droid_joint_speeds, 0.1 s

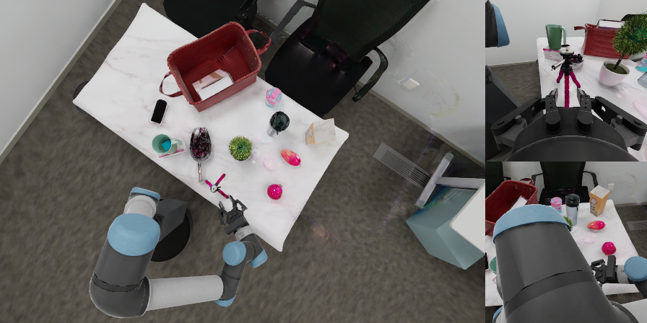R joints -187 -69 111 -78 -59 -164, 361 216 101, -62 60 -51, 67 74 7, 42. Camera 401 364 1154, 0 4 -100, 98 21 1

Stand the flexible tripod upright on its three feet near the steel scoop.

[-0.07, -0.14, -0.28, 0.41, -0.06, -0.02, 0.15]
